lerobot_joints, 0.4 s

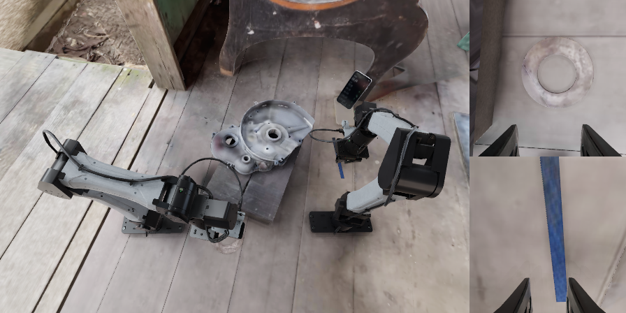R joints -13 86 47 -53 -2 -7, 219 -352 42, -1 5 -100, -10 -99 -5, 28. L joints -103 65 51 -61 -5 2, -34 91 129, 3 -26 -96, -97 22 -9, 46. Camera -198 40 850, 47 0 -88, 0 -100 0
{"right_j1.pos": -12.7, "right_j2.pos": 85.5, "right_j3.pos": 47.1, "right_j4.pos": -52.9, "right_j5.pos": -2.4, "right_j6.pos": -7.2, "right_grip.pos": 29, "left_j1.pos": -102.6, "left_j2.pos": 65.2, "left_j3.pos": 50.8, "left_j4.pos": -61.1, "left_j5.pos": -4.9, "left_j6.pos": 1.5, "left_grip.pos": 47}

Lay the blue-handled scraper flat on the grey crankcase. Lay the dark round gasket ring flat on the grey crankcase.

{"right_j1.pos": -12.4, "right_j2.pos": 84.5, "right_j3.pos": 48.7, "right_j4.pos": -48.9, "right_j5.pos": -1.4, "right_j6.pos": -12.0, "right_grip.pos": 29, "left_j1.pos": -109.8, "left_j2.pos": 72.7, "left_j3.pos": 40.6, "left_j4.pos": -43.5, "left_j5.pos": -0.1, "left_j6.pos": -0.6, "left_grip.pos": 47}
